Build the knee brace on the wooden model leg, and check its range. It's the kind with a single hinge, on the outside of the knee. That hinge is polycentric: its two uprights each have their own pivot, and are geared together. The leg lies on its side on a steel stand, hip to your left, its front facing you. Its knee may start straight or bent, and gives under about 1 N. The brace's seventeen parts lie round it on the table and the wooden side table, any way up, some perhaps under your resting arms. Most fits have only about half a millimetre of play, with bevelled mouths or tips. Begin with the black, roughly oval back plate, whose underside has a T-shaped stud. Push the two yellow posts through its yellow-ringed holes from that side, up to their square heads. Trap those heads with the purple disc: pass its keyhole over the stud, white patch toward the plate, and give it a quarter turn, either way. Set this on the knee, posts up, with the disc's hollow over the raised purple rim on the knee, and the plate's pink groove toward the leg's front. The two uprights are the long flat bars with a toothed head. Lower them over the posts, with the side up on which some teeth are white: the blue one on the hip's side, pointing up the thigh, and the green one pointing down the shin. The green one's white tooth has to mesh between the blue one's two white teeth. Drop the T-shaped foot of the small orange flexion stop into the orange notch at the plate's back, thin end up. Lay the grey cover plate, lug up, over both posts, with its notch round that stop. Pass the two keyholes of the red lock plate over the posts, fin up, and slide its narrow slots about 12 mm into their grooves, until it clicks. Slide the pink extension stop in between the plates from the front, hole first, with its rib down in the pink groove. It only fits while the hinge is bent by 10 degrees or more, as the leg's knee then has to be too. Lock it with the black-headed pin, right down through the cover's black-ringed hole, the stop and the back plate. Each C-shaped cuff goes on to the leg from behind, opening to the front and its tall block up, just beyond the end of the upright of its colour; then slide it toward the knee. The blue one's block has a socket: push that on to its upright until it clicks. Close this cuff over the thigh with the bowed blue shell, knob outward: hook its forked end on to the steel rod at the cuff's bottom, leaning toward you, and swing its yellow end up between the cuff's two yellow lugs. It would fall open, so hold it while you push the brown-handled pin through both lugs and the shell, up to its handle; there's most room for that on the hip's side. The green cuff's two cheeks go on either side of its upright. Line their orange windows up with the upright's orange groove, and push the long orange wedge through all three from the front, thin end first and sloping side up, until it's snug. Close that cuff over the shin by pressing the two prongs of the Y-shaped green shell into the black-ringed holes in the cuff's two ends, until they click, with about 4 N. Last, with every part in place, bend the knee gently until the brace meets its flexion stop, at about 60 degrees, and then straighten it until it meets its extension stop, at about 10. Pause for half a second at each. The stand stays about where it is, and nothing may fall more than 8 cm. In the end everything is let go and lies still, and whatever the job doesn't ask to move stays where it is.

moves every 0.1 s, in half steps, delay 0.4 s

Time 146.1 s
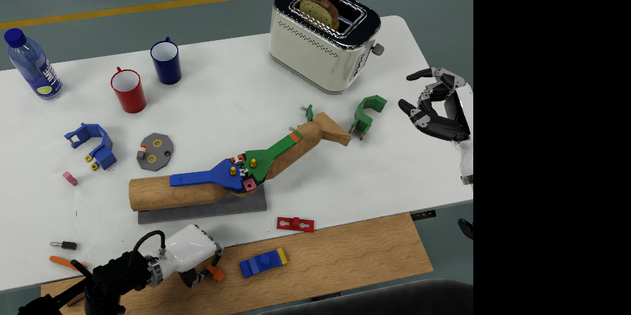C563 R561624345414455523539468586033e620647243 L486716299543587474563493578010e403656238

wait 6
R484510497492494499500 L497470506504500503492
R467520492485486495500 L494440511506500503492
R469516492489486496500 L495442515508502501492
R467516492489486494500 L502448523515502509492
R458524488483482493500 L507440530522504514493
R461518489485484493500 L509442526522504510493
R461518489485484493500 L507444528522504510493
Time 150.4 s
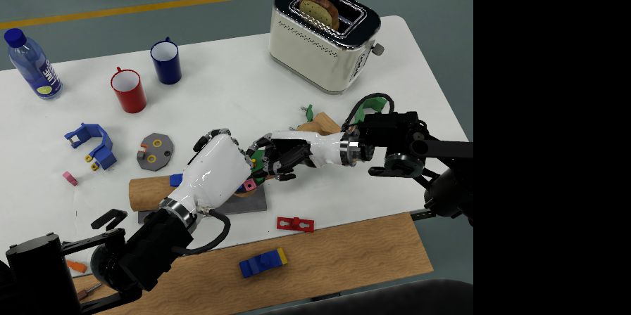C563 R503658329407480469463552577033e604636286 L492653328501587549580470552010e406625264

R501496504
hold
hold
hold
hold
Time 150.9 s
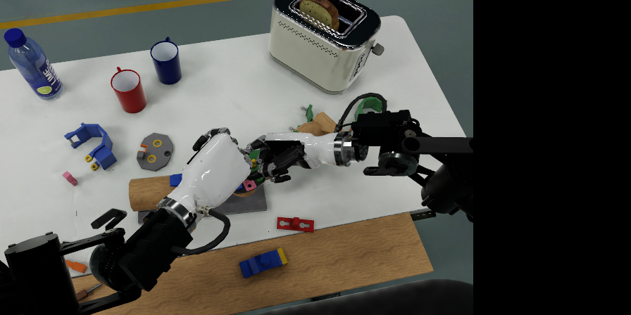C563 R501658328408480467462554575033e603633288 L492653328501587548580470552010e405624264

hold
R488498498
R479496494
R474494487
R483496491
R487498491e496480509
R487500493e496478511
R488486500
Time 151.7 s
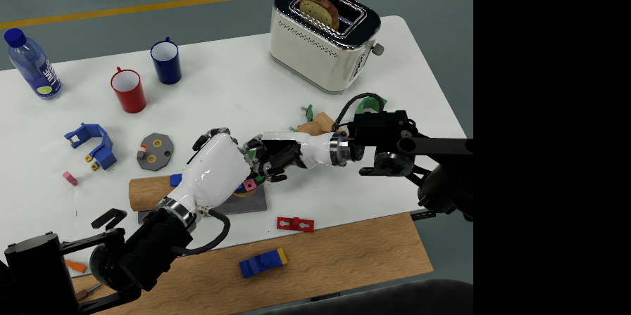C563 R498657328407480468462553576033e602633289 L492653328501587548580470552010e405624264

R487492495
R485498491
R485498491
R491498494e497484507
R497500495500498500469e499484506
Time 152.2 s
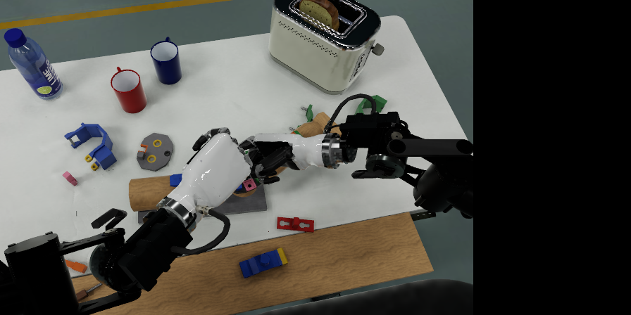C563 R495657327407480468462553576033e601630291 L492653328501587548580470552010e405624264

R499492504502500500469
R500496500502500500489
R500496500500500500489
R500496500500500502489
R498498500
